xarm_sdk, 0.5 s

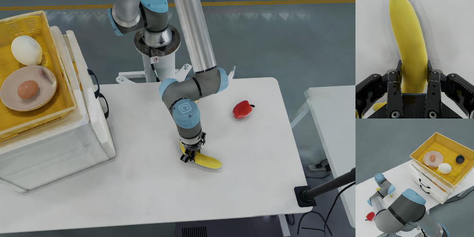R 507 423 36, 3 18 -98, 99 -16 0, 39. Camera 841 492 973, -43 -19 -88, -42 91 1
arm.set_servo_cartesian([507.4, 422.7, 35.8, 180.0, -10.2, 80.9])
arm.set_gripper_position(370)

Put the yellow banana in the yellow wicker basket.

arm.set_servo_cartesian([508.6, 421.7, 51.1, 180.0, -10.5, 80.9])
arm.set_gripper_position(0)
